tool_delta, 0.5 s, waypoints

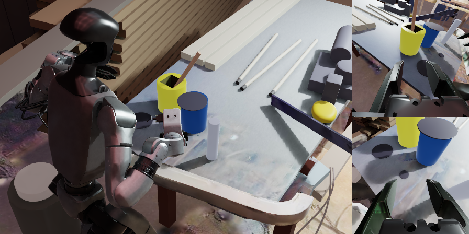R -11 861 919, 0 55 84, 100 -3 1, 49. L -217 822 1184, 95 31 -8, -3 -19 -98, 38. Camera 957, 0 65 76, 100 0 0

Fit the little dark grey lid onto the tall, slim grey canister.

R489485559528464475500 L522520569465492500499
